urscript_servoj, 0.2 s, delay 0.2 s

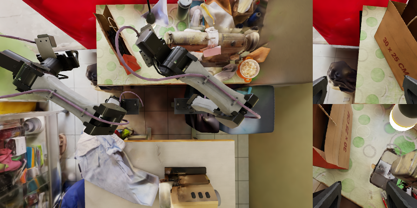R joints 52 77 77 -54 16 17, 247 26 324, 56 28 -78, 49 -87 4, 49. L joints 57 68 71 -64 37 43, 226 389 330, 71 0 -71, 7 -100 6, 84. Camera 11 2 881, -1 0 -100, -1 -100 0
servoj([0.9115, 1.3503, 1.3471, -0.9438, 0.2722, 0.2978]) # right
rq_move(116) # right
servoj([0.9992, 1.1898, 1.2344, -1.1213, 0.6375, 0.7473]) # left
rq_move(17) # left

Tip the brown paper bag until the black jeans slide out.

servoj([1.1116, 1.4322, 1.3371, -0.8217, 0.3833, 0.4292]) # right
rq_move(139) # right
servoj([1.2720, 1.1930, 1.2362, -1.1956, 0.9730, 1.0969]) # left
rq_move(1) # left
